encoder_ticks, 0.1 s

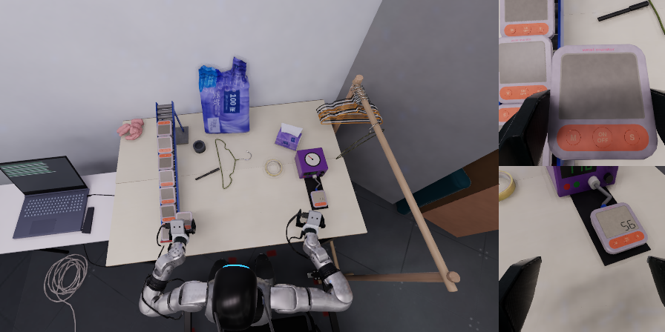R joints 1 -79 15 -23 89 9 -37, 323 -288 100, 85 -17 -51, -19 -98 1, 83. L joints 14 58 24 -45 -93 48 47, 260 256 131, 83 11 -55, 12 -99 -3, 70. Camera 57 -45 1145, 42 3 -91, 4 -100 -2
2054,1149,2222,1786,3063,2145,1631,83,2211,2704,2320,1533,989,2593,2584,70

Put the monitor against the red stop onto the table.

2054,1149,2222,1786,3063,2145,1631,83,1927,2621,1963,1592,1000,2540,2809,57
